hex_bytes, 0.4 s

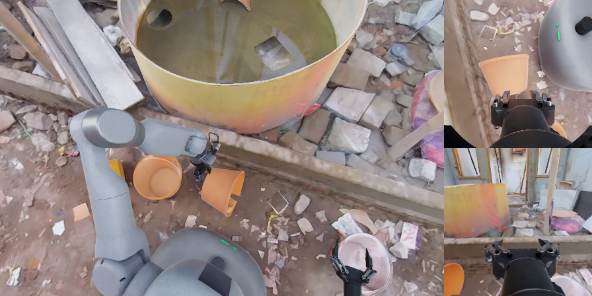R 443 895 -14, 30 29 91, 95 0 -31, 97. L -75 1103 270, 10 97 -20, -54 -12 -84, 55. Camera 1411, 0 94 35, 100 0 0

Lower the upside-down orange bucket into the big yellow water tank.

800800800800800800000ADC7C882663972A8D66BC
